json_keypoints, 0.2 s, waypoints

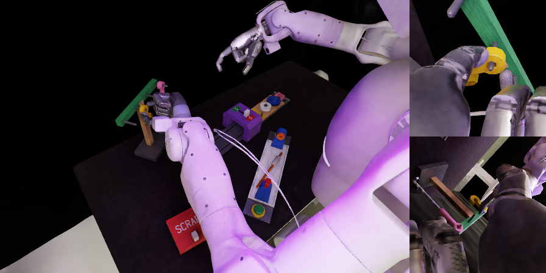R 545 1 244, -36 58 -73, -93 -25 26, 83, tips -68 -46 200, -66 -141 200, -28 -77 100, -9 -79 93, 10 -87 83. L 577 331 235, 86 51 -7, 51 -82 24, 24, tips -48 80 195, -48 113 196, -23 75 103, -3 77 97, 16 85 87. Camera 59 525 703, 52 -42 -75, -63 -78 -1
{"right": {"points": [587.9, -69.0, 332.2, 592.9, 13.5, 231.1, 497.0, -12.0, 257.8], "thumb": [-67.5, -46.0, 199.5], "index": [-65.7, -140.8, 199.6], "middle": [-27.7, -76.6, 99.7], "ring": [-8.9, -79.3, 93.3], "little": [9.6, -86.7, 82.9]}, "left": {"points": [474.6, 269.4, 242.7, 588.5, 313.0, 239.9, 566.1, 348.9, 229.4], "thumb": [-47.8, 80.1, 195.2], "index": [-47.9, 113.3, 196.3], "middle": [-22.6, 75.3, 102.8], "ring": [-2.9, 77.3, 97.1], "little": [15.7, 84.6, 87.3]}}

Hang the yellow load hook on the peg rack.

{"right": {"points": [587.9, -69.0, 332.3, 594.3, 13.7, 230.8, 495.7, -12.5, 258.2], "thumb": [-67.5, -46.1, 199.5], "index": [-65.3, -139.9, 199.7], "little": [9.5, -86.9, 82.8]}, "left": {"points": [477.2, 271.2, 242.7, 585.1, 324.3, 236.9, 574.9, 340.8, 232.1], "thumb": [-48.1, 79.6, 195.4], "index": [-48.0, 113.4, 196.4], "little": [15.6, 84.8, 87.2]}}
